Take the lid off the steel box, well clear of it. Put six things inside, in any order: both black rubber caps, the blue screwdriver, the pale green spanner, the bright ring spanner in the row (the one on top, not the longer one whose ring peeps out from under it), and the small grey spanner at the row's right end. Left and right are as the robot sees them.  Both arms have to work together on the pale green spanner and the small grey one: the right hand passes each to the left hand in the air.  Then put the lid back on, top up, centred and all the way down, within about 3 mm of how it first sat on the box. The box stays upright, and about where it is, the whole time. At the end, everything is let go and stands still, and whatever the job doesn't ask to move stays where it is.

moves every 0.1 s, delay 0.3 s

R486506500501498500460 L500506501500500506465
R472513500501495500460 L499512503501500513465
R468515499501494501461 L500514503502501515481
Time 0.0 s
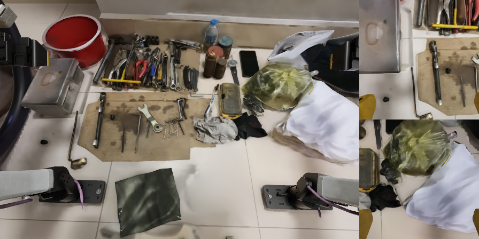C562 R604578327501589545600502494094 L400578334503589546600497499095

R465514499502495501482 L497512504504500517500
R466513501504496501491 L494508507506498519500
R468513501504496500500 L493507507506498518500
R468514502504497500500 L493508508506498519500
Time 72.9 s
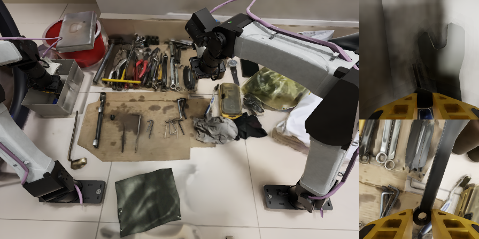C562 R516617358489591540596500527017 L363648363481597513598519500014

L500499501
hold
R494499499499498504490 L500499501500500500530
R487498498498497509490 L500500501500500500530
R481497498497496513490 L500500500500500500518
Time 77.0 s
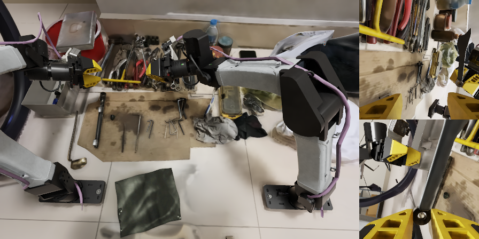C562 R468610352403524505525592531017 L427615358584543534540410516043

R481481495502494517490 L524474501509501485500
R487479496504496513490 L524475500509502486500
R492480496505497509490 L525475500509502487500
R494483498506498507490 L526475501510502488500
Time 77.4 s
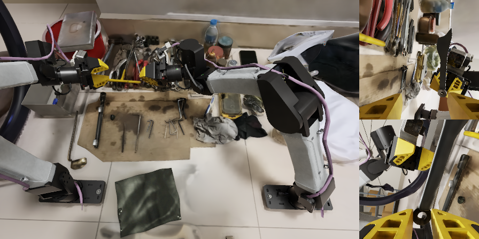C562 R462612351400509500509596526017 L434614359587529539525404515043

R494487498505498506490 L531477502509503489500
R495489497505498505490 L532481504508502491500
R495492497504498504490 L529486505507502493500
R497498498502498502490 L523490505505500495500
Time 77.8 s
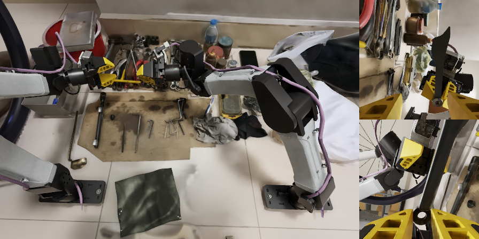C562 R461609351400505499504596527017 L441612360590518540515402512043

R498502499 L518492505504500497500
R500504501 L515494503504500498500
R500503501 L514495503504500498500
L513494503504500499500
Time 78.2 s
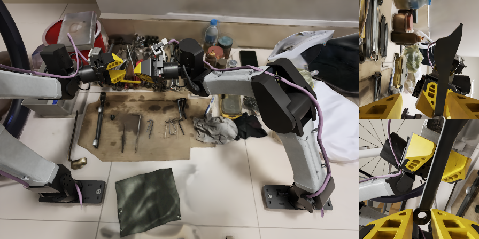C562 R460606350400501497500595531016 L448610362591513540510401509043

L512493503504500499500
L512492503504501499500
L512492504505501499500
L510492502505501499500
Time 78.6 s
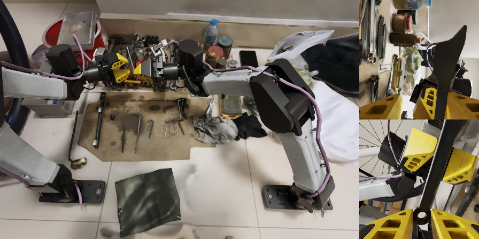C562 R460607350400501497500595530016 L452611363591513540509401510043

L508491501505501499500
L505490500505501499500
L505491499505501499500
L506491499505502499500
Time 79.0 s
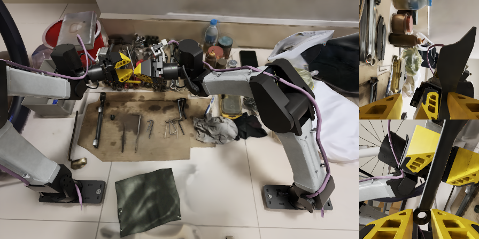C562 R460606350400501497500595530016 L454611365590513541509401510043

L506491499505502499500
L505492498504502499500
L505494498503502499500
L504496498
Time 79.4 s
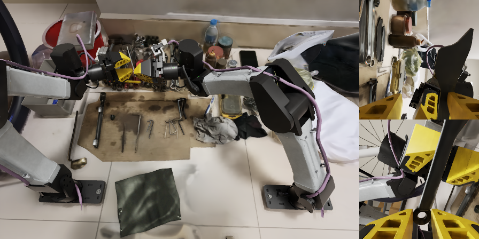C562 R460606350400501497500595531016 L454611365590512541509401509043

R500501498 L503498498
R500501498 L502499498
R499501498
R499500498
